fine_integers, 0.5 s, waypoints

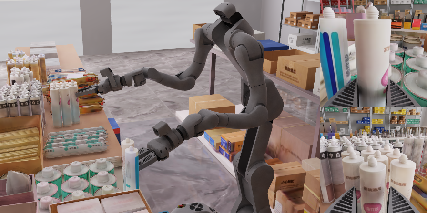R 741 -287 179, 92 -30 -27, -31 -95 0, 54. L 643 494 116, 91 31 -27, 33 -95 0, 47. Base. Camera 916 1750 825, -28 -90 -34, -95 30 0
74055,-28721,17852,23302,-3684,17754,5416,64323,49380,11625,-23245,-3902,-17591,4696,0,0,0

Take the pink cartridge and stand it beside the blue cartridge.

74949,-29267,17715,23201,-3823,17745,5498,64423,49452,11353,-23245,-3902,-17591,3348,0,0,-2
